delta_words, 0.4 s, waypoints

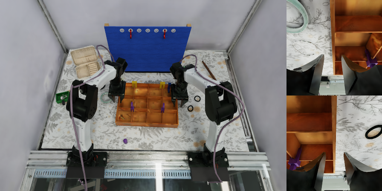R 198 922 472, 0 100 -4, 100 0 -4, 36. L -142 913 493, 0 100 -1, 100 0 -6, 36. Camera 981, 0 87 50, 100 0 0

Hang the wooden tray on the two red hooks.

R down 20 away 7 tipaway 2 close 1 L right 1 down 27 away 3 tipaway 0 close 1
